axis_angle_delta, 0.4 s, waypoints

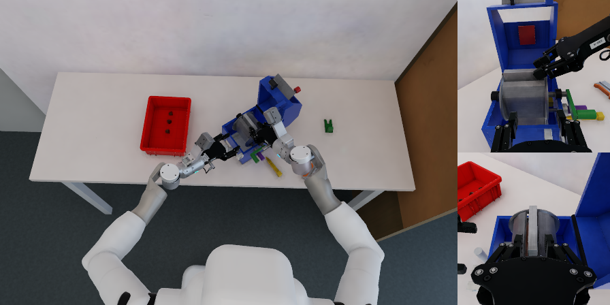R 611 -37 174, 70 51 -50, 60 -80 1, 29. L 558 46 152, 62 -76 -20, -77 -63 0, 54. Camera 30 42 1267, 40 1 -92, 5 -100 1

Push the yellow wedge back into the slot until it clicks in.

right position: -5.7 -4.7 0.6; rotation: 0.78 0.29 -0.56 0.3; gripper: 3.0
left position: 0.0 0.0 0.0; gripper: 5.6
